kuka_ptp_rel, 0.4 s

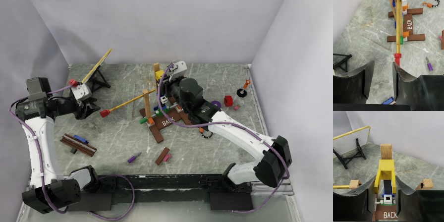R joints 47 78 66 8 18 2, 346 -14 336, 88 47 -7, 47 -88 -1, 30. L joints 18 63 77 -72 61 67, 243 249 310, 53 -75 -41, -85 -49 -20, 35. Camera -180 -11 963, 51 -2 -86, -1 -100 1

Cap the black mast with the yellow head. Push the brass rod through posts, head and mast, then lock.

R: PTP_REL {A1 -0.07, A2 0.00, A3 0.05, A4 -0.10, A5 -0.08, A6 -0.01}
R: GRIP(0.0)
L: PTP_REL {A1 1.36, A2 -0.15, A3 -2.46, A4 -0.57, A5 3.71, A6 -0.45}
L: GRIP(36.4)
